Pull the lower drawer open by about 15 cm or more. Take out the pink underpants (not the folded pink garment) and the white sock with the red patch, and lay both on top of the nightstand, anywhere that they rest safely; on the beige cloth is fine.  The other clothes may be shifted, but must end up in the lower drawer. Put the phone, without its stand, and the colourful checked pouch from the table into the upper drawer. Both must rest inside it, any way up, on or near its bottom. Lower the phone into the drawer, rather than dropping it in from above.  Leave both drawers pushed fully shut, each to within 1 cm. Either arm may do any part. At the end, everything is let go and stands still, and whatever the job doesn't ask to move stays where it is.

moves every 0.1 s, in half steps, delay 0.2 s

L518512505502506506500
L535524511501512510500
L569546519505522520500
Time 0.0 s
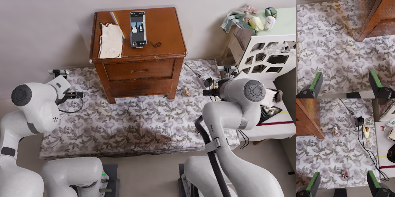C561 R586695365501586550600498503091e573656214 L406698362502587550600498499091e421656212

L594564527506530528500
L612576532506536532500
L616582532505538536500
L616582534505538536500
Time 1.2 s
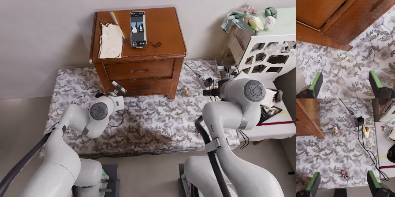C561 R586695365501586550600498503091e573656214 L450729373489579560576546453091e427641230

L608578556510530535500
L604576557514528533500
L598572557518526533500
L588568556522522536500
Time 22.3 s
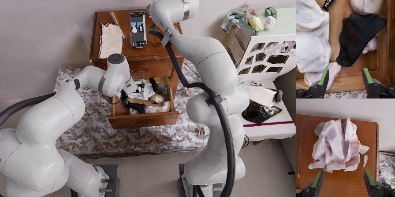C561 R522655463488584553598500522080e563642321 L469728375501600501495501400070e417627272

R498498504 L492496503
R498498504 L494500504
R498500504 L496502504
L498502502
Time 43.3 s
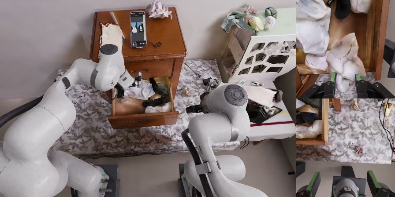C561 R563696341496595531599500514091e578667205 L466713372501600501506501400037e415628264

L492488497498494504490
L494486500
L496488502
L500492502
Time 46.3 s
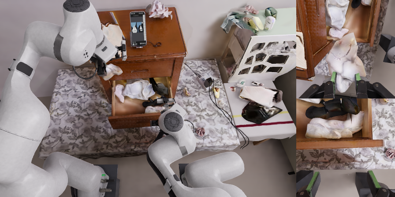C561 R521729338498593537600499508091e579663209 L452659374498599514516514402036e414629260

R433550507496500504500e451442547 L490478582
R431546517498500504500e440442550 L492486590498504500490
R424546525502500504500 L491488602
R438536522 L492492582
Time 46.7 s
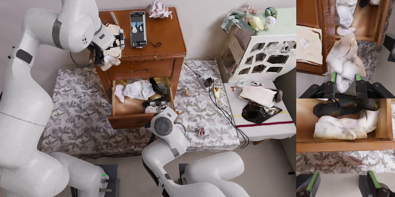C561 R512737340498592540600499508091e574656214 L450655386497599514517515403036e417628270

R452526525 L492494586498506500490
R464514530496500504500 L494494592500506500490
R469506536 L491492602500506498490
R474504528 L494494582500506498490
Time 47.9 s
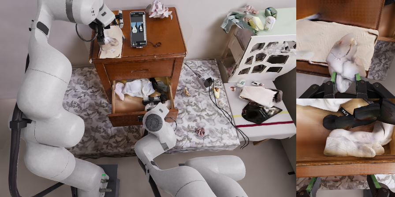C561 R506741354498588547600499507091e558646226 L445662417495599512518513403036e424631298

R477498593516498505500 L509526521504508494490
R477498601518498503500 L509524513504508494490
R476498607520498503500 L507520511504508494490
R477498603518498503500 L507516509504508494490
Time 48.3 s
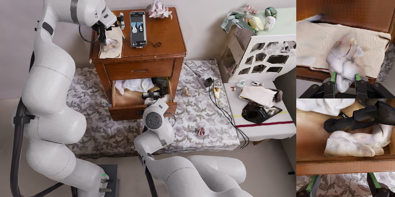C561 R505742365497584555600499507091e550643234 L445666420495599512518512402036e425632300

R477498605518498505500 L508510507504508494490
R474498608518498505500 L508506507504508494490
R475498600518500507500 L508506507504506494490
R477498605518500507500 L508506507504506494540
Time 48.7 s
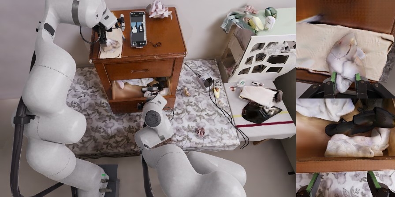C561 R504742378496576564600497509091e540641245 L445667420495599511518512402036e425632300

R476496609520500507500 L508506507504506494540
R477492603520500507500 L506506502504506494540
R477490597514500507500 L504504498502504494540
R478488587508500507500 L502502494500502496536
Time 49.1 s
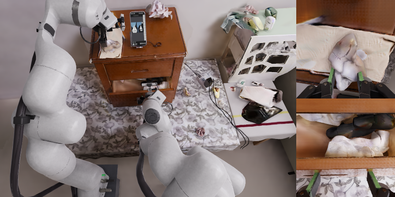C561 R503743392496569573600497509091e531642258 L446668422497599514516514402060e424632300

R479484571502500506500 L503500492500502498526
R480482563501500508500 L502498496500500500516
R480482557501500508500 L502498500500500500506
R480480553501500508500 L502498502
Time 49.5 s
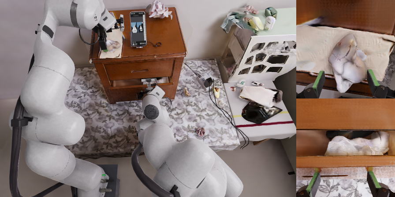C561 R502744399496567574600497508091e527643266 L446668421498599513515514402091e424632299

R483480549502500506500 L502498502
R483480547502500506500
R483478543502500506500
R483478541502500506500
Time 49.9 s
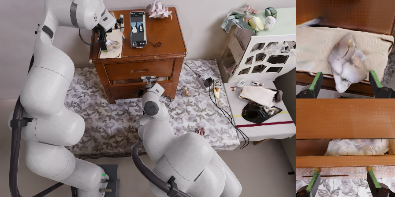C561 R501744403495567574600498508091e526643270 L446668420498599514515514402091e424631298

R485478539502500506500
R485478537502500506500
R485478537502500506500
R486478533502500506500
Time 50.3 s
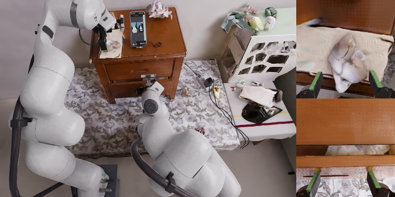C561 R501744406495567574600498508091e525643272 L446668420498599514515514402091e424631298

R486478529
R486478527
R486478525
R488480523
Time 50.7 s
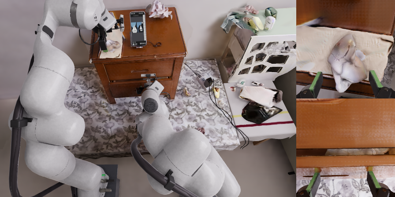C561 R501744407495567574600498508091e526643274 L446668421498599514515514402091e424631298

R493484518
R495492510
R498496504
R498496504
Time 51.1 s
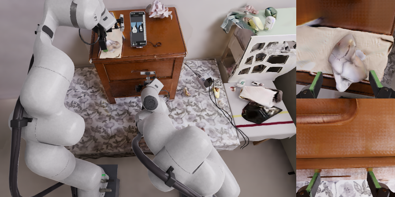C561 R500742409494567574600500508091e526642275 L446668421498599514515514402091e424631298

R498494504
R498496504
R498496504
R498496504
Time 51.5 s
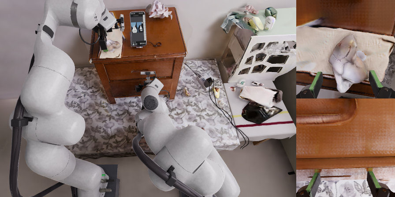C561 R499742409493567574600500508091e527642274 L446668421498599514515514402091e424631298

R511492485496500500500 L501478490508500503500
R523488464492502499500 L501456484514498503500
R546482423482504499500 L505418464530498506500
R568486383472506498500 L504386446541496509500
R587498354464504497500 L520408409549496511500
R598510338460502497500 L537444374551496512500
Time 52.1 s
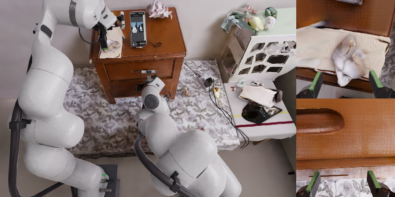C561 R503736405495569572600501506091e532639268 L448659420497597523517523404091e423630292

R621522352458498497500 L551496351549498513500
R639526371460494497500 L555534340545498513500
R655530405464490497500 L555562341545498513500
R662538427466486500500 L553576349545498513500
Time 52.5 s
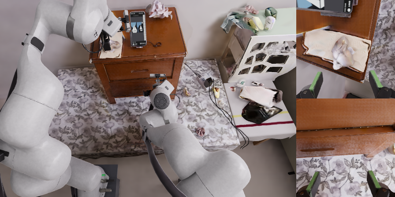C561 R520735387495582557600502506091e549634254 L458649401493589546518546413091e418629267

R660546445468482502500 L549598377547498513500
R656552453466480504500 L549612401547498513500
R645556460466478506500 L542630443543498513500
R635558463465476508500 L536638476539498513500
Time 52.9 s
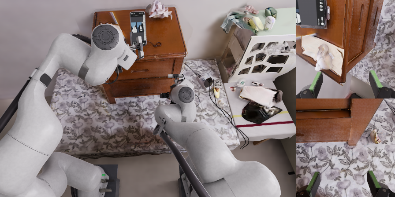C561 R547737385493589545599502511091e560632252 L470660384488577562518563425091e414632247

R620570482467476510500 L526638508535498513500
R610578504467476510500 L522636528531498512500
R586590534469476508500 L521632538529500512500
R564602557469478508500 L525630540527500512500
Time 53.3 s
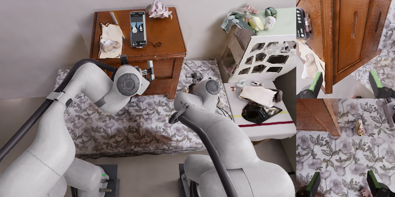C561 R566741384488593536598506517091e566630259 L476676384484568572517574435091e417634241

R533612574471480508490 L529630542525502510500
R510618585475480508490 L533632542523502510500
R496620590477482508492 L535634541521502510500
R489618593479484509500 L537636541521502510500
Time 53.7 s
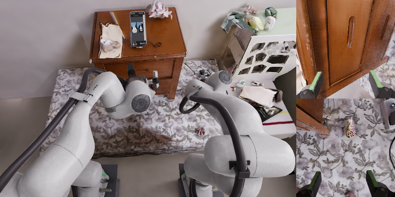C561 R577753397483595526597511523080e572629284 L481695391480555581515583447091e430634245

R488612591481486507500 L537634539519504509500
R488608589483486507500 L537630539518504507500
R487592565486488505500 L532606532512506505500
R487578543488488505500 L524584524508506505500
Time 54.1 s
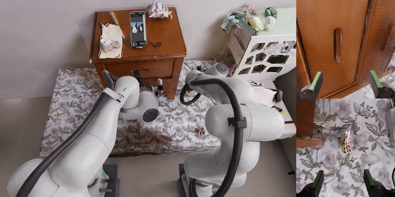C561 R577763412480596521596514526080e576633303 L486711396477545586513589456091e441634252

R487556515488490505500 L513556515504504504500
R484538493490490503500 L504538506500504506500
R483526479490492503500 L498528500499504508500
R480522469490492501500 L492524495497504508500
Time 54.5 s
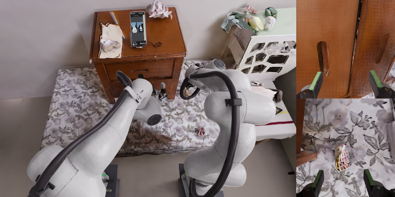C561 R578770421479596519595516527080e579638315 L490718400479542588514591460091e447634259

R480522465490492501500 L490526495497502508500
R480522465490492501500 L488528493497502508500
R482520469492492501500 L488526493497502508500
R488516475494494500500 L490520493500502506500
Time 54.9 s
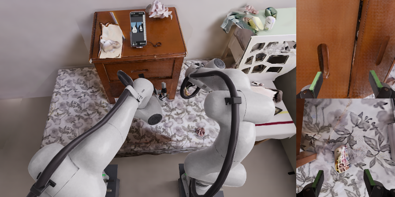C561 R577772420478596517594517529080e579639316 L490719400479542588512591460091e448634260

R493510483 L492512495
R499504490 L496506496
hold
Le496498500
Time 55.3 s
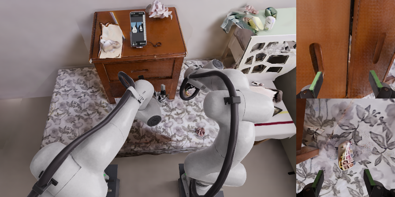C561 R575774417477596514594518530080e578639317 L489722400478542588510591459091e449634261

R502496500 L500496500e496498500
R500496500 L500496500
R500496500
R500496500
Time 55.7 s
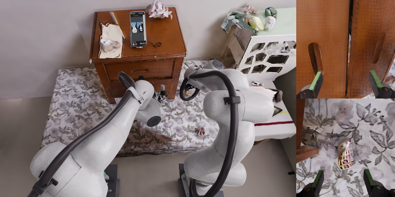C561 R575774417477596514594518530080e578639317 L489722400478542588510591459091e449634261

R500496500
R500496500
R500496500
R500496500
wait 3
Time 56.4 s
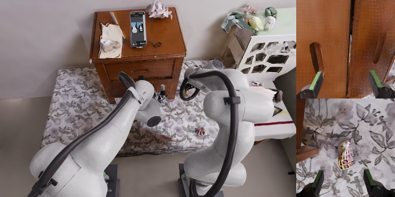C561 R575773417478596514594517530080e578639317 L489721400478541588510591460091e448634260

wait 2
R498516502
R496530504
R493556510
R489580517
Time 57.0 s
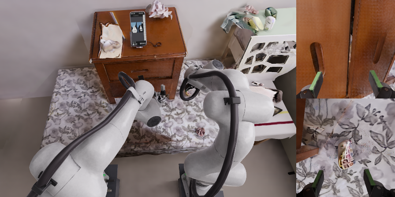C561 R575774416478597513594518530080e578639318 L489721400478542588510591460091e448634260

R486592525
R484594529
R482586533
R481576537504502504500
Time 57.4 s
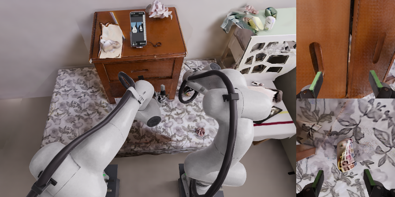C561 R574783415479597512594517531080e579642321 L489721399478542588510591459091e448634261

R485560539506502504500
R487548537506504504500
R492534533506504504460
R494524532506504504460
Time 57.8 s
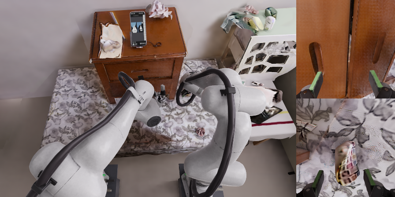C561 R573791416479597512593517531080e579646327 L489721399478542588510591459091e448634261

R494516528504504504460
R496514528504504504460
R496514526504504504460
R494516524504504504460
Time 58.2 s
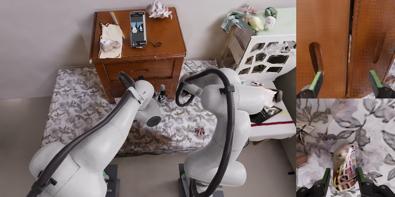C561 R572792417478597513594517531043e580647329 L489721399478542588510591459091e448634261

R497516520504502502462
R497516514502500502462
R499516508500500500462
R500516504
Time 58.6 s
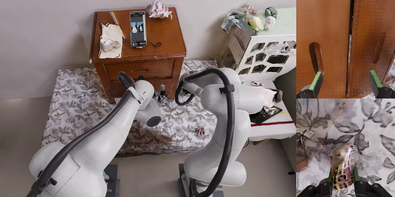C561 R572792420477596514594517530039e580648329 L489721399478542588510591459091e448634261

R500516502
R500516500
R500516500
R502504498
R504492496
R511468489
R517444481
R525420464
R528400446
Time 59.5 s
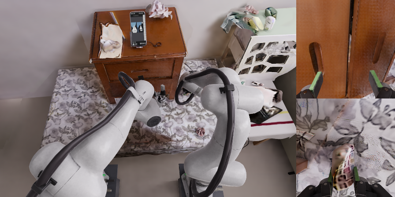C561 R573791421478596515594517530039e580647328 L489721399478542588510591459091e448634261

R529390426
R530386414
R526400416
R524416421
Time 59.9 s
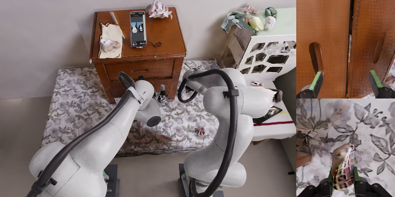C561 R577778417477596516594518529039e580641319 L489721399478542588510591459091e448634261

R517442435
R510464449
R507480458
R507488464
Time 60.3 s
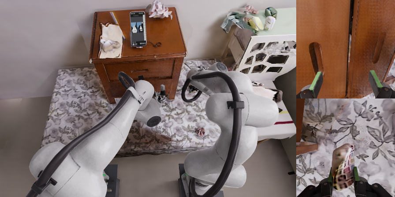C561 R578770413477596517594518529039e579636312 L489721399478542588510591459091e448634261

R506488468
R506486470
R506486476
R503486482
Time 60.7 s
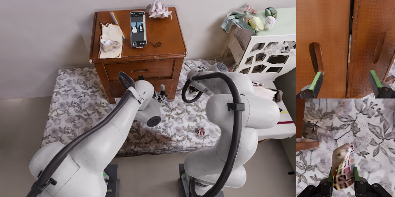C561 R579771410477596515594518530038e579635310 L489721399478542588510591459091e448634261

R501490490
R498496496
hold
R498504504
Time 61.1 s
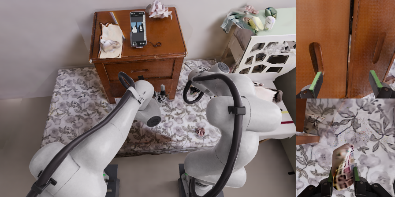C561 R579768408477596514593517531038e578634308 L489721399478542588510591459091e448634261

R498504504
R498504506
R498504506
R500504506
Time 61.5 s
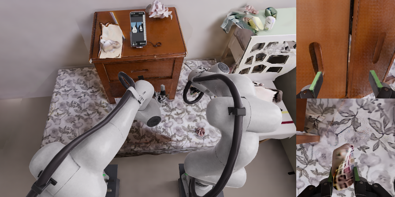C561 R579768408478596514594517530038e578634307 L489721399478542588510591459091e448634261

R502504504
R502504504
R502504504
R500504504
R500504506
R500504506
R502502506
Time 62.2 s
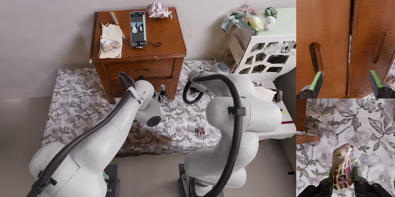C561 R579769407477596514594518530038e578634307 L489721399478542588510591459091e448634261

R502500506
R502500506
R502500504
hold
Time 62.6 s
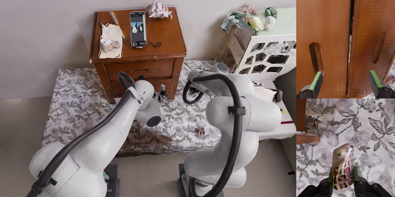C561 R579769408477596514594518530038e578634308 L489721399478542588510591459091e448634261

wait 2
R505484488 L499500508
R508468476502502498490 L499502518
R511444459502504496490 L498504524
R514422439500506494490 L498508530
R511414423501508492490 L500512528
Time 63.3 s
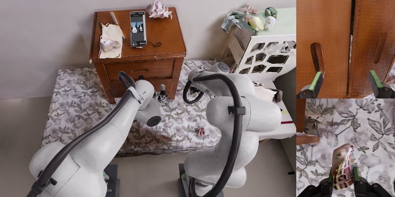C561 R580767408478596515594517530038e578633305 L488720401478541589509591460091e448634261

R510408411498508494490 L504514528
R509408402498508494490 L506512526
R511414403496508494490 L506512525496498494500
R513414403496508494490 L506512523496498494500
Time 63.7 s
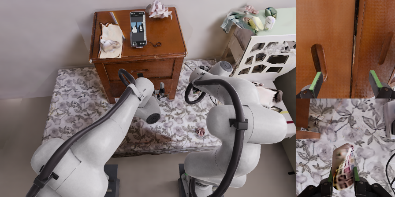C561 R582756402482597517595513527038e575630294 L488720404478541589508591460091e448634265

R513416403496508494490 L506512523
R513420407498508494490 L505514520
R515420405499508492490 L505514518
R515420405499508492490 L505514516
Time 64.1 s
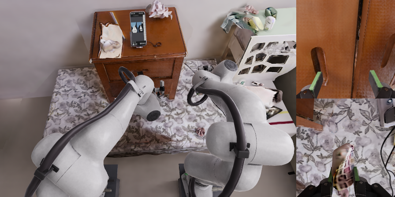C561 R584745393486598517597510524038e572628279 L487721407477541588508591460091e448633268

R513424407499508492490 L505512516
R513422407499510492490 L507512515
R513422407499510492490 L507512513
R512426411499510492490 L505512510
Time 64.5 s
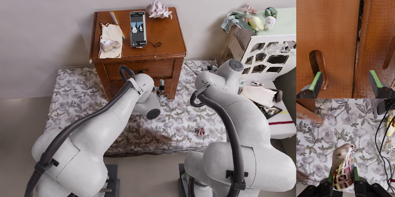C561 R586732383490598517598506520038e567629262 L487721409477542588508591459091e447633271

R514426411499508492490 L505512510500500494500
R514426411499508492490 L505510510500500494500
R512436419499508492490 L505510510500498494500
R509448428498508494490e472538416 L505514508500498494500
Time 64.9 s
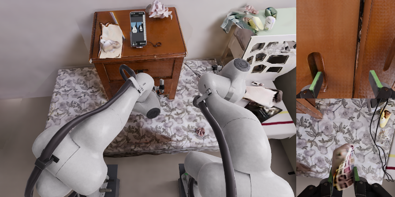C561 R589720375494598517598503517038e562632250 L487722410478541588507591459091e447633273

R508460436498506494490e477536428 L505520508500498494500
R504478450 L506528506498500494500
R499490462 L504532504498500494500
R496500472 L504534502499498492500
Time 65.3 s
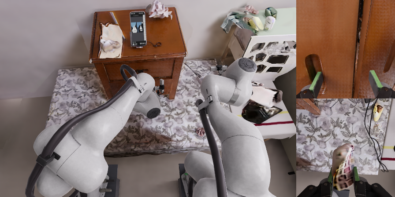C561 R590714369497598518599500515038e560635243 L487724411477541588507591459091e448633274

R494504475 L504540498499498492500
R496506478 L501544482497498492500
R496504478 L500548468494500494500
R495502482 L500550448492502493500
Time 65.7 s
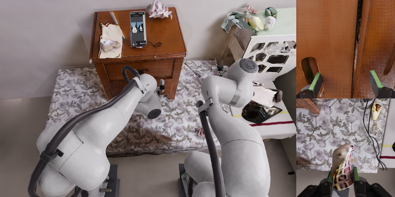C561 R590714368497598518599500514038e559637241 L488724412476538589508592462091e448633275

R497500488 L501552428490502493500
R499498492 L499556402490502493500
L498558386490500493500
L497558371490498493500
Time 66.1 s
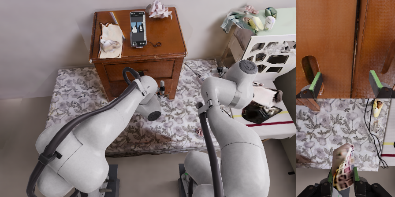C561 R590714365497599517599500514038e559637239 L488724408478538590507592463091e448633272

L498558361490498493500
L495558375490498495500
L493558375490500495500
L493558375488500495500
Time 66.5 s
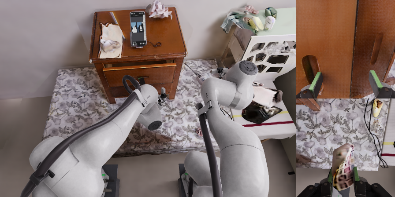C561 R590714365498598517599500514038e558638238 L490724395478537590509593464091e446634260

L490558385486500495500
L490558383486500497500
L488558379486500497500
L488558389486498497500
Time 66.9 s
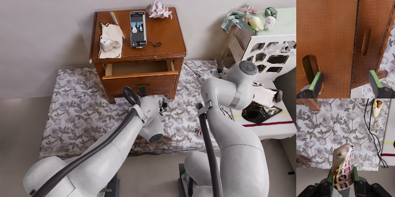C561 R590714365498598517599500514038e558638238 L491724382478536591509593465091e444636247

L486558385486498497500
L486558387486498497500
L483560399486498497500
L482560409486498499500
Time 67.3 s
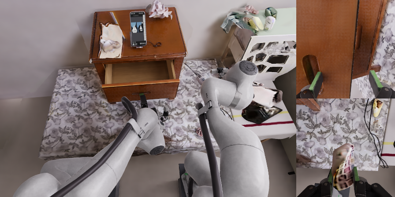C561 R590714365498599517599500514038e558638239 L492723367478537591509593465091e437639236

L480560418486498499500
L479560428486498499500
R500498504 L478560436486498499500
R500498504 L477560450484496499500
